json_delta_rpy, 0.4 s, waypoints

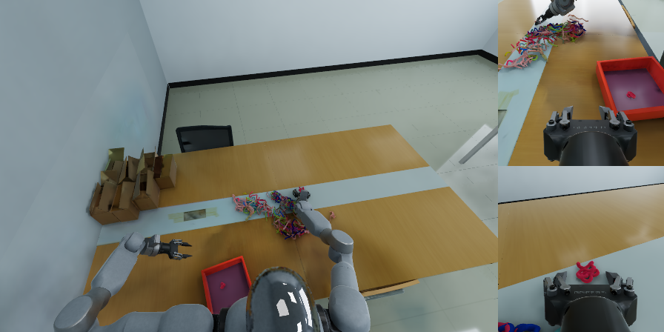R 813 -320 6, 81 -22 -55, -27 -96 -1, 75. L 362 375 152, 13 -71 -70, -98 -18 0, 51. Camera -49 49 1308, 65 0 -76, -3 -100 -3

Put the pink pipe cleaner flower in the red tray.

{"right": {"position": {"x": -0.9, "y": 0.4, "z": -0.8}, "rotation": {"roll": 0.0, "pitch": 0.1, "yaw": 0.0}, "grip": 0.34}, "left": {"position": {"x": 0.0, "y": 0.0, "z": -0.1}}}
